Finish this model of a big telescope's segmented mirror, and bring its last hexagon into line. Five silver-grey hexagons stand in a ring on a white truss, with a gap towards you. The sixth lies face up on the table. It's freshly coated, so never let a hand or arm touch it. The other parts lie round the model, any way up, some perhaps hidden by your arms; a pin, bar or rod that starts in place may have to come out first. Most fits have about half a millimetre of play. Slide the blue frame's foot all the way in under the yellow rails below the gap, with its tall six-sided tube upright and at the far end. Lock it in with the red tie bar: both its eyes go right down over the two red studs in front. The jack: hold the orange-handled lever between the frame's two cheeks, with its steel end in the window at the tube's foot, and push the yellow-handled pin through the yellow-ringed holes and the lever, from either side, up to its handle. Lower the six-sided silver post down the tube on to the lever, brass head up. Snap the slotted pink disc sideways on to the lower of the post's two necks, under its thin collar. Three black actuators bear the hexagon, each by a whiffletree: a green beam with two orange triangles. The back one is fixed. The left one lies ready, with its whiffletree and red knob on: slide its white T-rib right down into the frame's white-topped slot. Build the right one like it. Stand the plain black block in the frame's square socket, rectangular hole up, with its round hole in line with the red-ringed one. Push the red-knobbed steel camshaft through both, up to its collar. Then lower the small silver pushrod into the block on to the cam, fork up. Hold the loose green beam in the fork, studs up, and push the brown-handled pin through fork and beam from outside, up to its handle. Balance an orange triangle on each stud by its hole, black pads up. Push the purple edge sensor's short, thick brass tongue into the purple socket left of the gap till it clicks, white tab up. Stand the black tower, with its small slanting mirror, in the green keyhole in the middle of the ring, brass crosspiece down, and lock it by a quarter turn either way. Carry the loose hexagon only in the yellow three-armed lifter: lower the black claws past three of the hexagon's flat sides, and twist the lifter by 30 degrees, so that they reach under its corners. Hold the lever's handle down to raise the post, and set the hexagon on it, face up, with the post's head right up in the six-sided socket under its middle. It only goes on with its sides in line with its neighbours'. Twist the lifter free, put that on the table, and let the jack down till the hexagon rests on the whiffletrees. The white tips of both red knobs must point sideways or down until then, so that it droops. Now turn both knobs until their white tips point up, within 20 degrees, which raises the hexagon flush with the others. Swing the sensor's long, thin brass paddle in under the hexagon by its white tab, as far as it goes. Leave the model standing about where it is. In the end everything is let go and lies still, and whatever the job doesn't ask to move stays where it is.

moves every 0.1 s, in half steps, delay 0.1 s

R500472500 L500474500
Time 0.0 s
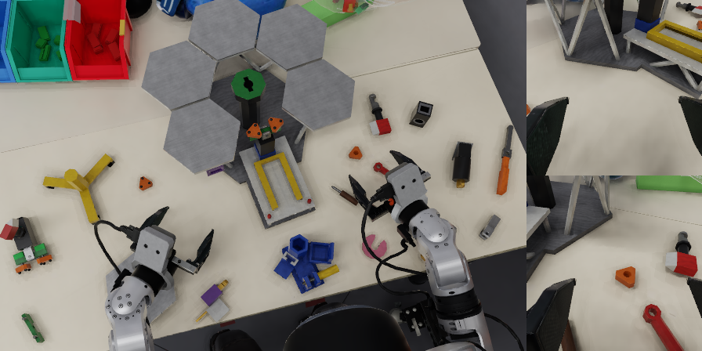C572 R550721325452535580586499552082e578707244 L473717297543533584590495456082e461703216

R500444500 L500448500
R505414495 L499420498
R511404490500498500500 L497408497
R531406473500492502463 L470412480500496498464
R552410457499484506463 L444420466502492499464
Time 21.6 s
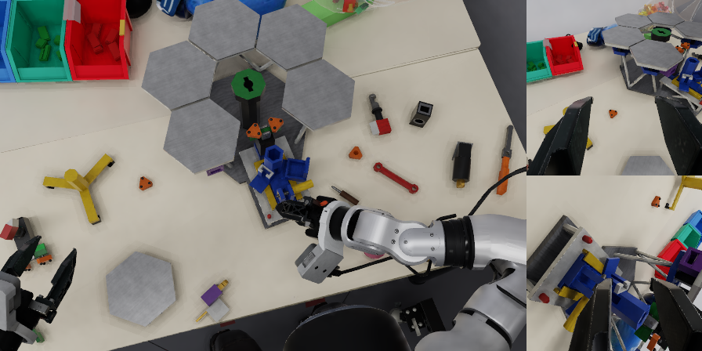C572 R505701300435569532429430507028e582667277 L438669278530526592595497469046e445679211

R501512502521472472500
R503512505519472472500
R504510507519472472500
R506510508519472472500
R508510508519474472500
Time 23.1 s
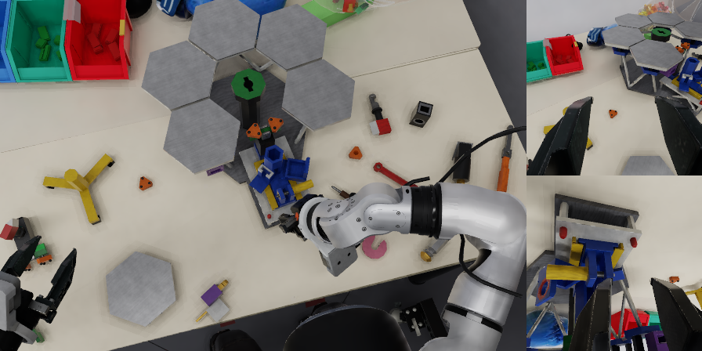C572 R506707296467589532424495436028e569657283 L438669278530526592595497469046e445679211

R510498509520478470500
R508496508520478470500
R507494506520476470500
R507494506520476470500
R505492505521476472500
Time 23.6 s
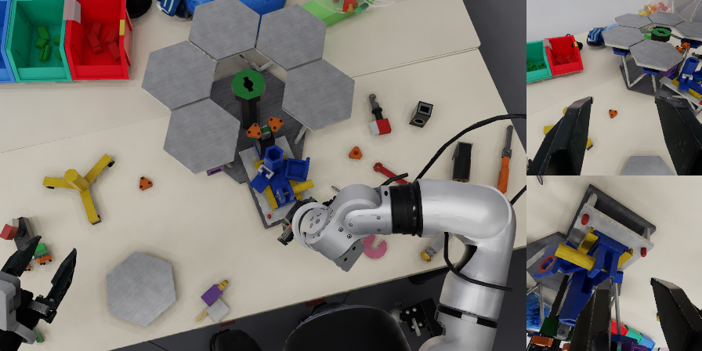C572 R508707295480589540441521422028e563653284 L438669278530526592595497469046e445679211

R503492505521476472500
R503490505523476473500
R501490504523474473500
R500492508523476473500
R500496508523476473500
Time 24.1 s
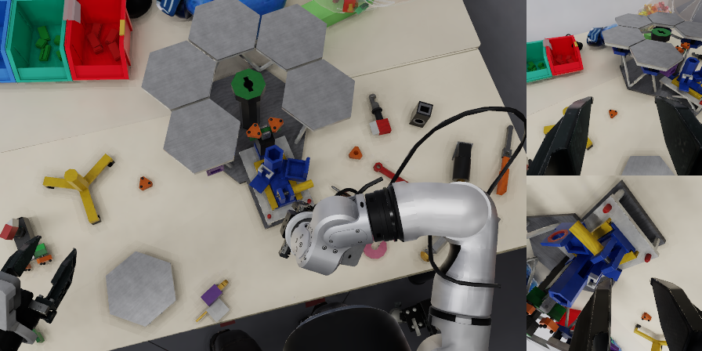C572 R508707293488585552469547417028e554649284 L438669278530526592595497469046e445679211

R503500515524478471500
R507502520524480471500
R508506525524480469500
R510506525524482471500
R507504522517490480500
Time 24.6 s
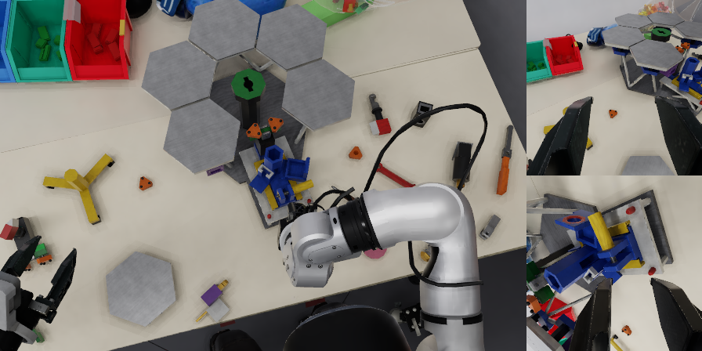C572 R510709295495578562494562422028e548649283 L438669278530526592595497469046e445679211

R509502521517490481500
R509502523519486480500
R505502520517486481500
R507502520517484480500
R507502520520480476500
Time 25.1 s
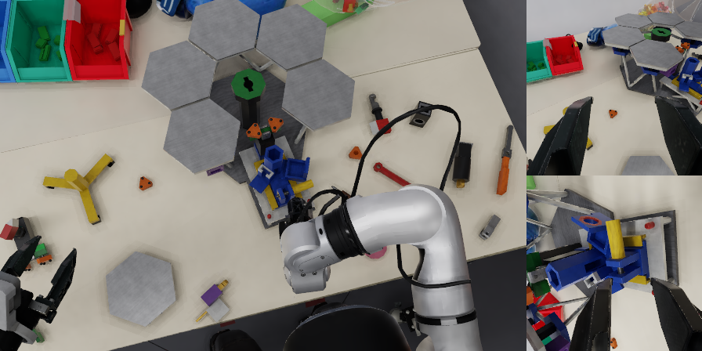C572 R513711298497571571515570431028e544650283 L438669278530526592595497469046e445679211

R506500516516486483500
R505500512510494492500
R504498509
R502498509
R502498509
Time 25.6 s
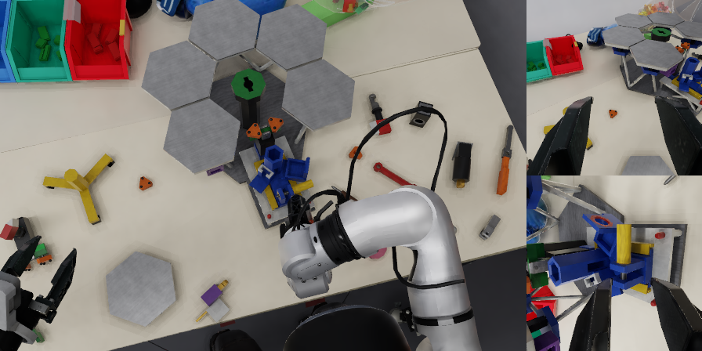C572 R513711299496567574523573435028e543651283 L438669278530526592595497469046e445679211

R502498507
R502498507
R501500504
hold
hold
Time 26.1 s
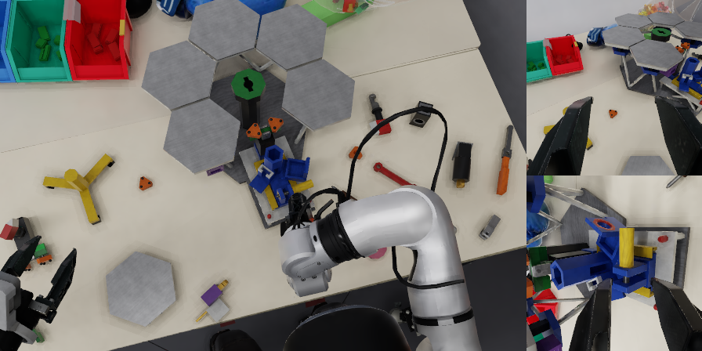C572 R514711300498566575522573436028e542651283 L438669278530526592595497469046e445679211

hold
hold
R499506504513500505500
R500514508528500511500
R502520507537500515500
R504520507539500516500e476526498
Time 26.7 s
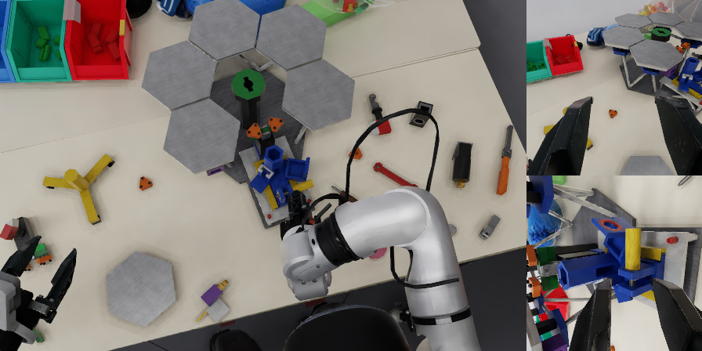C572 R513713302495555583518583446028e540653282 L438669278530526592595497469046e445679211

R503516511541500516500e462516489
R505516514541500516500
R508514518532502512500
R509510523522502510500
R510506525515504506500
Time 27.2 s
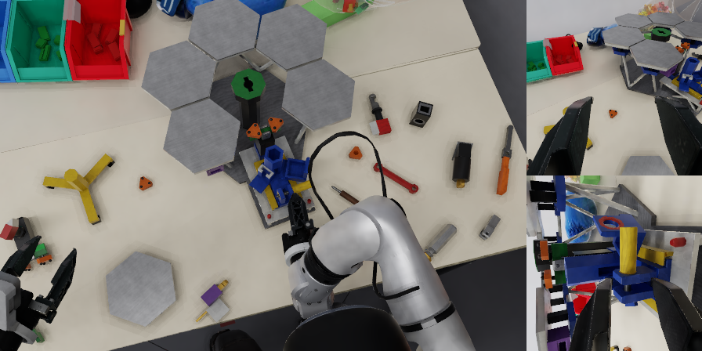C572 R512717306489531594509595470028e532657280 L438669278530526592595497469046e445679211

R507506514508502502500e484500490
R505504514e484496490
R506506516
R506506518
R503504513
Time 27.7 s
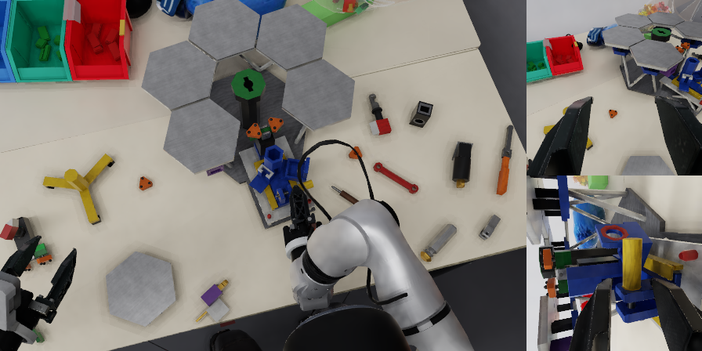C572 R512718309489528595507596472028e530657279 L438669278530526592595497469046e445679211

R502502509502498499473
R501500504502498499473
R500500502500498500486
R500500502500498500488
R500500502500498500488
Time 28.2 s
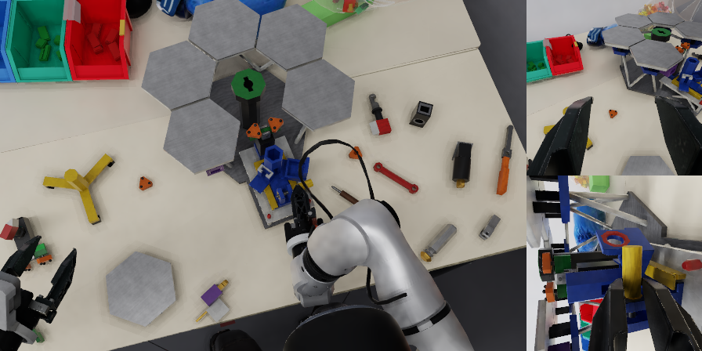C572 R513718310489528595508596473013e530658279 L438669278530526592595497469046e445679211

R502502500500500500488
R502502500
R501500502
R500502500
R502502500
R507500504
R513500505
R513500505
R517500506
R522500510
R522500510
R526500511
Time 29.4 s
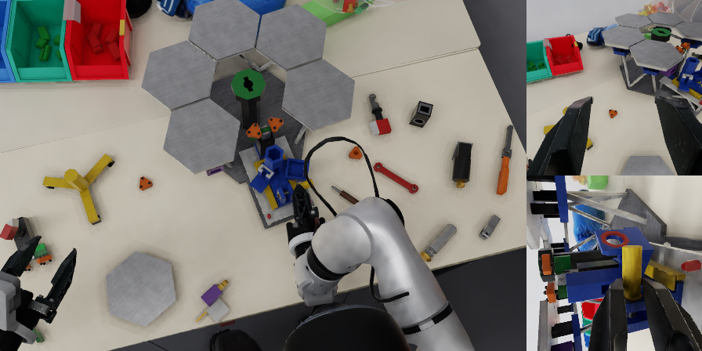C572 R515718311489528595507596472013e532657280 L438669278530526592595497469046e445679211

R521500507
R521500507
R521498507
R521498507
R519500507
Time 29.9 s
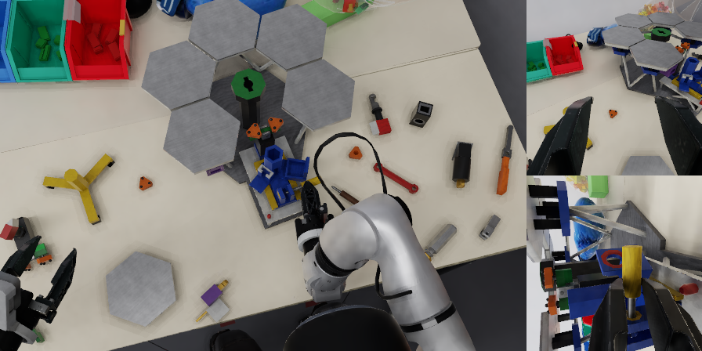C572 R518718312489528595507596472013e534657281 L438669278530526592595497469046e445679211

R519500507
R521498507
R519498507e524504512
R514500503e518506509
R506502499
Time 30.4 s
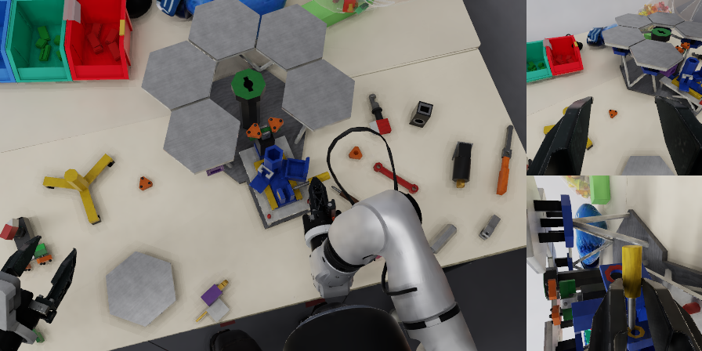C572 R521718313490528596506596473013e536657282 L438669278530526592595497469046e445679211

hold
hold
hold
hold
hold
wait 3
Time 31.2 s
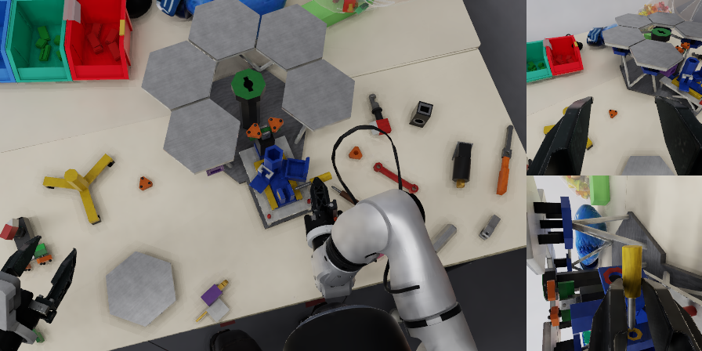C572 R521717313489527596507596473013e537656282 L438669278530526592595497469046e445679211

hold
R500482500498504501490
R500464500498506501490
R503470495492518508490
R511488490486530513490
R511496488483538520490
R509496490482540522490
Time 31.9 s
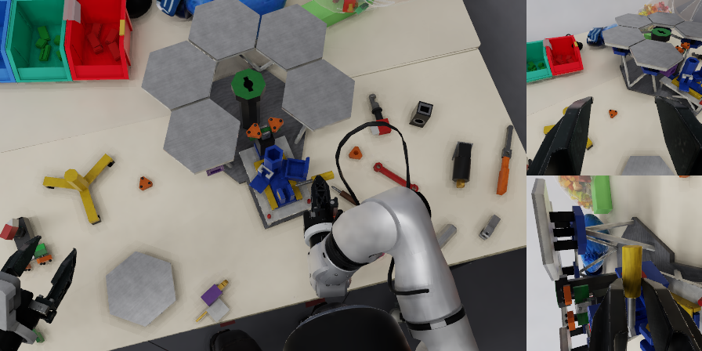C572 R521713312500532595498595468013e538651281 L438669278530526592595497469046e445679211

R505496489484540525490
R505496489484540525490e489474487
R502496490484540525490e485470484
R504498491486540525490
R505504489484540525490
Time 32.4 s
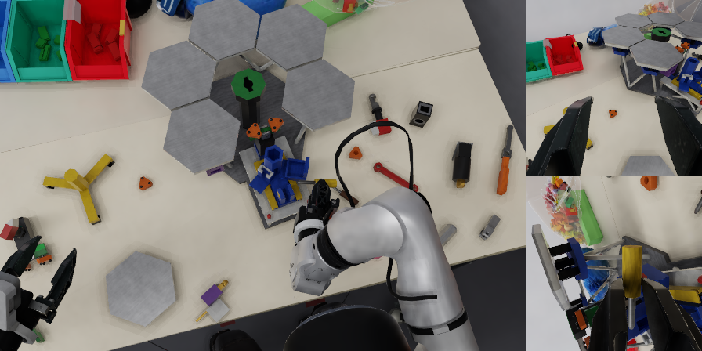C572 R522712310519544588473588461013e537647279 L438669278530526592595497469046e445679211

R498502489485540527490
R494498490485540527490e493480488
R494498492485540527490e491478487
R494500492488540526490
R496506493486542525490
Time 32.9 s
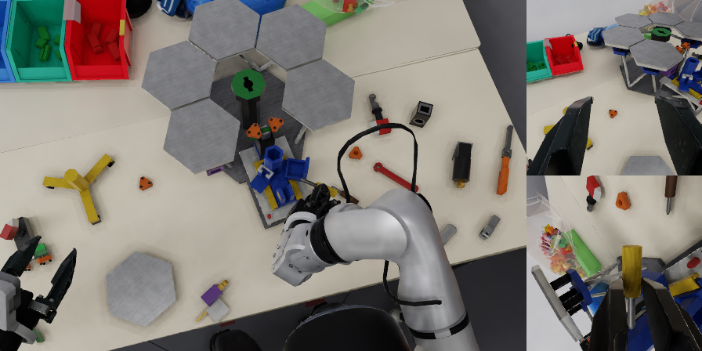C572 R522711309534557575449578464013e537644278 L438669278530526592595497469046e445679211

R491502494486540525490
R491502494486540525490
R489502493486540525490e499494498
R489502493488542526490e499494498
R491500494488542526490
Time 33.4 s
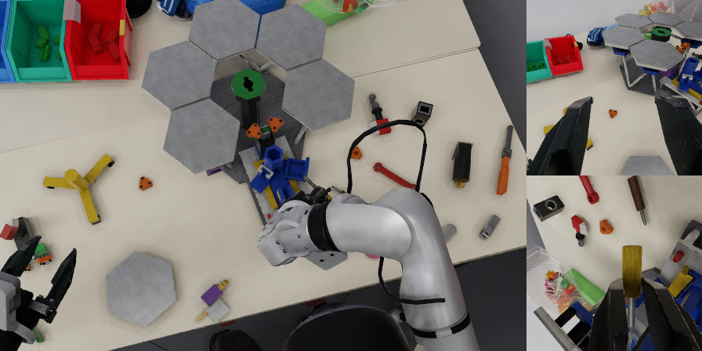C572 R520712308544571556427564477013e538645279 L438669278530526592595497469046e445679211

R493502494488542526490
R492502492488540526490
R490502491489540526490
R490500489489542528490
R490500489489542528490
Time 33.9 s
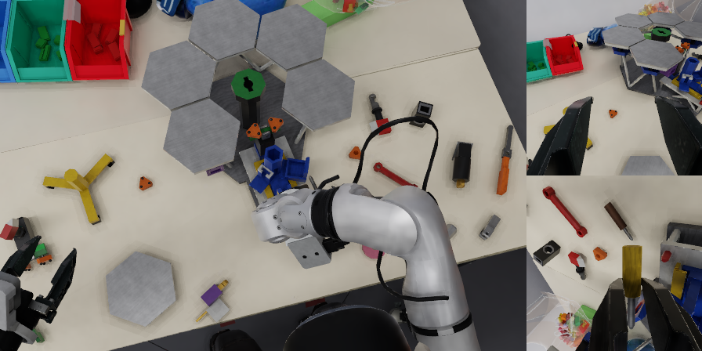C572 R521713307545581538414551493013e540645280 L438669278530526592595497469046e445679211

R488502489489542528490
R487502486489540526490e510496500
R485502486491540527490e510494500
R487502486491540527490
R487504485491542529490
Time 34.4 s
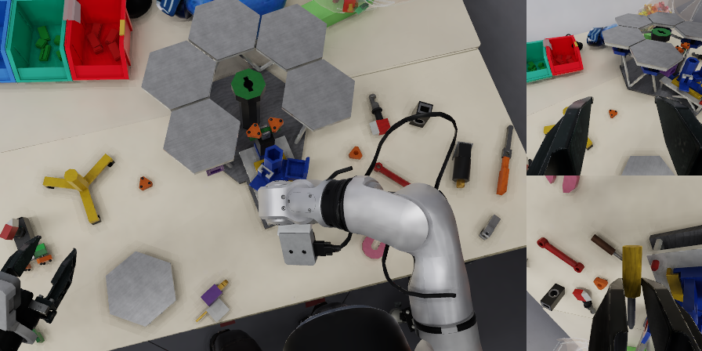C572 R520714304538591518408535519013e543645281 L438669278530526592595497469046e445679211

R484506480489542528490
R481506477489540528490
R481506477489540526490
R479506476491540527490
R478508474491542527490
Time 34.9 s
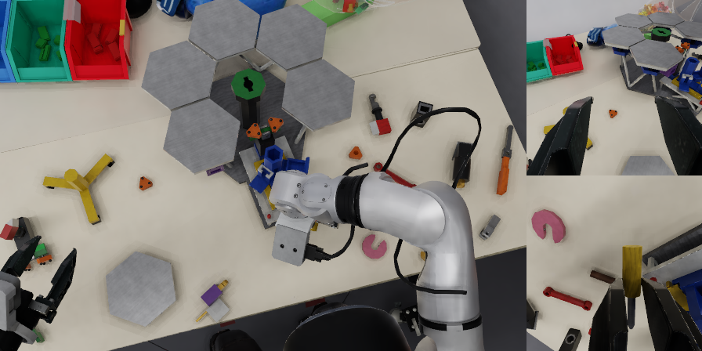C572 R520716301527596502412523541013e547646282 L438669278530526592595497469046e445679211

R478508474491542527490
R476508473491542527490
R474508473491540527490
R474508471491540527490
R474508473492540525490
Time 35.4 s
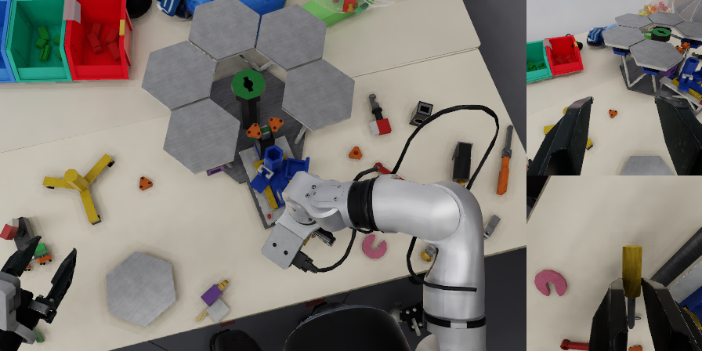C572 R518720295509599490425513565013e552648283 L438669278530526592595497469046e445679211

R472508473494542525490
R471508474494542525490
R473506475496542526490
R472504479496540526490
R474502481496540526490e530530505
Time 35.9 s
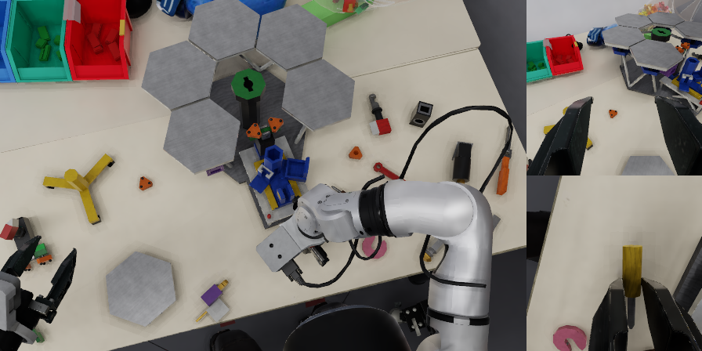C572 R516724290490599486447507584013e556652284 L438669278530526592595497469046e445679211

R474500488498540526490e532532504
R473496491500540527490
R474492496500538527490
R477494494495538528490
R478498497493536527490
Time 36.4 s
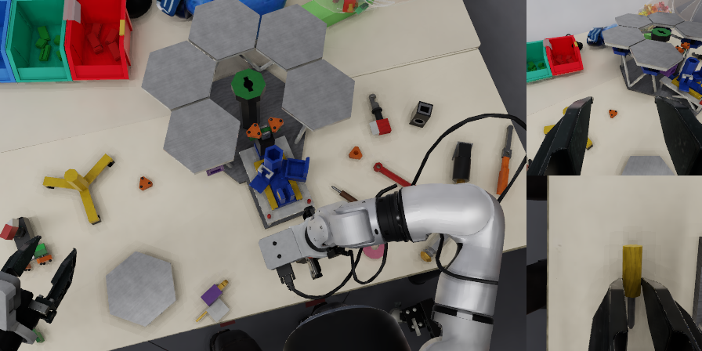C572 R515727287471595490474502596013e563658285 L438669278530526592595497469046e445679211

R478500499493534527490
R479500503497522520490
R483500504499510512490
R485502504502502507490
R487506503
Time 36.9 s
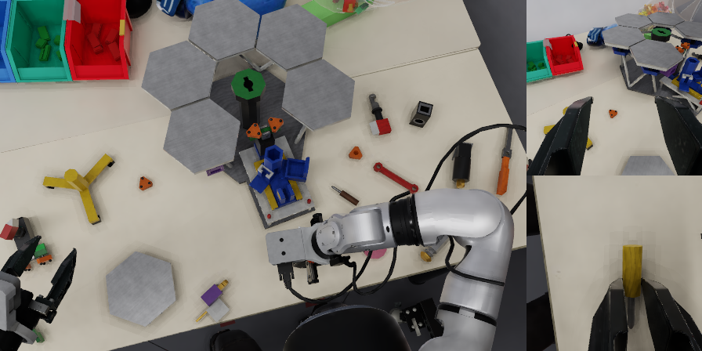C572 R513730286460591491487505599013e567662284 L438669278530526592595497469046e445679211

R490508506
R490502508
R490496508
R490492506
R490492506
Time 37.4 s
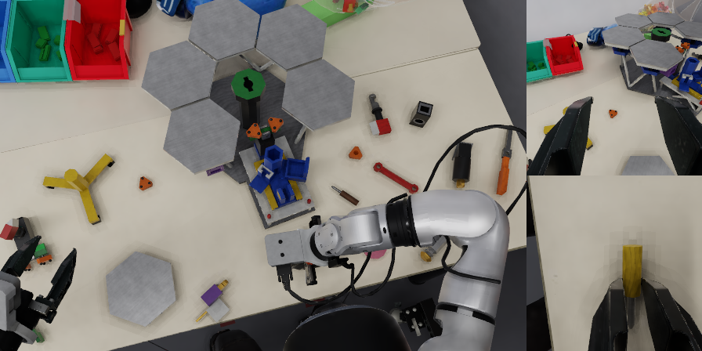C572 R513732286460591491487504599013e566664284 L438669278530526592595497469046e445679211

R490492506
R493492504
R495494503
R498496501
hold
hold
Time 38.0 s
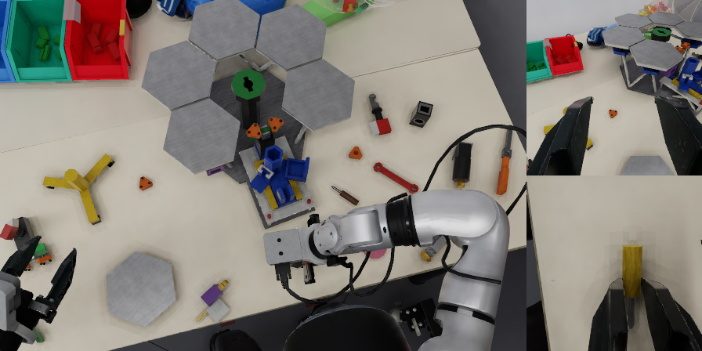C572 R512731287458591493488502599013e567664284 L438669278530526592595497469046e445679211

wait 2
R500502500508500502490
R498506500515502506490
R499508498519502507490
R498506500521502507490
R498506500521500505490
R498508500521500505490
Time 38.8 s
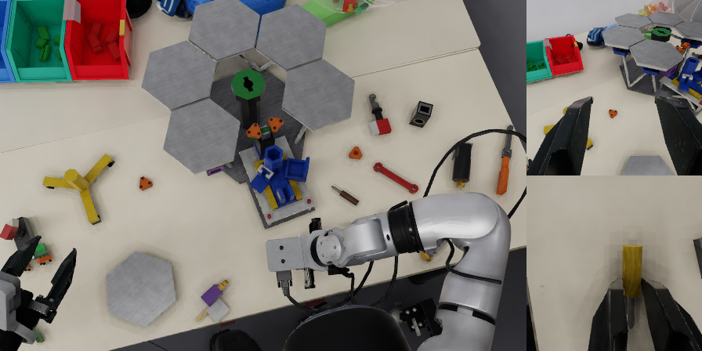C572 R512731288454589507491487599013e567666284 L438669278530526592595497469046e445679211

R499506498514500503490
R499504496506498501490
R501502494
R501502494
R501502494
